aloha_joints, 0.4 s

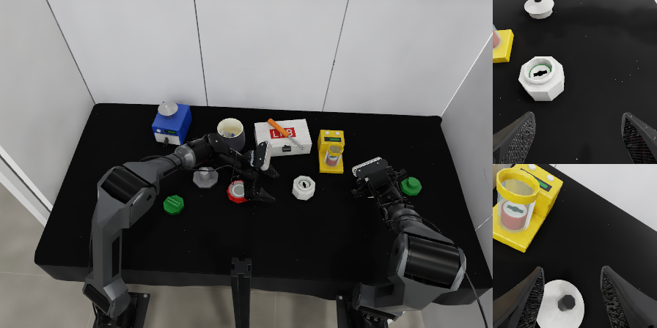R joints -16 78 -26 -32 -20 -5, 350 -353 101, 86 -2 -50, 22 -88 42, 48. L joints -35 114 -82 -57 51 98, 304 -76 91, -9 -75 -65, -99 13 -1, 76. Camera -243 -19 961, 58 1 -81, 2 -100 0
[-0.617, 1.983, -1.430, -0.994, 0.883, 1.704, 0.76, -0.271, 1.358, -0.449, -0.566, -0.356, -0.096, 0.48]

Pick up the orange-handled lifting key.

[-0.606, 1.954, -1.409, -1.000, 0.906, 1.710, 0.76, -0.041, 1.381, -0.585, -0.239, -0.141, -0.355, 0.49]
